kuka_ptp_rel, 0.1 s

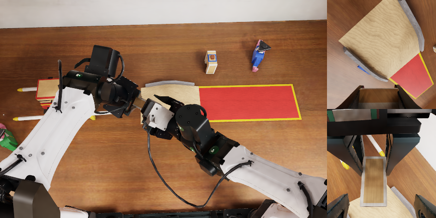R joints 44 85 39 23 0 -29, 313 53 177, 66 63 -40, 75 -51 43, 65. L joints -16 93 73 -48 20 -72, 346 102 154, 22 -42 -88, 76 -50 43, 31. Camera 66 30 793, 36 -1 -93, -3 -100 0

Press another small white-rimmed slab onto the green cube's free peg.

R: PTP_REL {A1 0.00, A2 -1.90, A3 -0.85, A4 -0.97, A5 0.00, A6 0.00}
R: GRIP(65.6)
L: GRIP(0.0)
